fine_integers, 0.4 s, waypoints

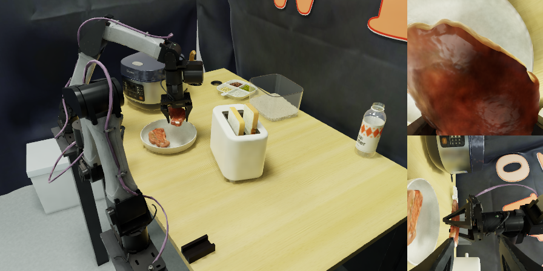R 109 41 162, 77 64 3, 0 -5 100, 39. L 328 76 91, 2 -3 -100, 90 -42 4, 59. Camera -150 -873 697, 44 72 -54, 85 -53 0
10917,4054,16156,8177,16695,17482,3927,32787,7612,9080,26190,16630,62,5859

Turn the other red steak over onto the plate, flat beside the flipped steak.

11461,2864,14726,8238,16812,16676,4046,33801,7583,7480,26021,17102,135,5444
